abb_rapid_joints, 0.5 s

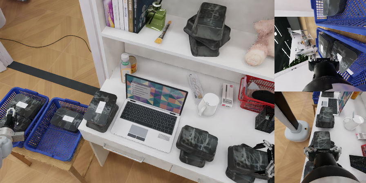R joints 23 33 -94 54 39 23 -68, 486 -449 85, -1 44 -90, 100 4 0, 102. L joints 67 -41 -13 -40 37 3 -16, 480 773 -63, 79 46 -40, -47 3 -88, 71. Camera 87 -55 1003, 55 16 -82, 27 -96 0
T_ROB_R: MoveAbsJ [23.4,32.9,-94.5,54.1,39.3,22.5,-68.4], vmax, fine, tool0;
T_ROB_R: g_MoveTo 101.6;
T_ROB_L: MoveAbsJ [67.1,-41.2,-13.1,-39.9,36.8,2.6,-15.8], vmax, fine, tool0;
T_ROB_L: g_MoveTo 71.2;

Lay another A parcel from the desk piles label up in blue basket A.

T_ROB_R: MoveAbsJ [25.8,31.3,-94.1,56.6,39.8,21.3,-69.9], vmax, fine, tool0;
T_ROB_R: g_MoveTo 57.4;
T_ROB_L: MoveAbsJ [86.1,-31.9,-23.3,-60.9,24.2,0.3,-10.9], vmax, fine, tool0;
T_ROB_L: g_MoveTo 81.8;
